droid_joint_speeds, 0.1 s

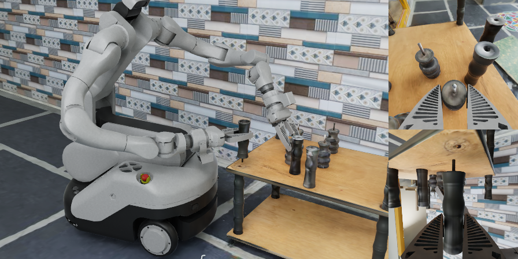R joints -66 -50 -30 -114 -148 -18 -5, 477 -9 504, 72 70 0, -70 72 1, 47. L joints -2 43 55 -97 -85 59 27, 655 82 442, 54 -30 -79, -49 -87 0, 58. Base. Camera 871 -1616 1118, -33 88 -34, 93 36 0

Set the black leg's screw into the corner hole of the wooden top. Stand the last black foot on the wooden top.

[0.00, 0.00, 0.00, 0.00, 0.00, 0.00, 0.00, 0.98, -0.01, -0.01, 0.00, 0.00, 0.00, 0.00, 0.08, 0.32, 0.000, 0.000, 0.00]
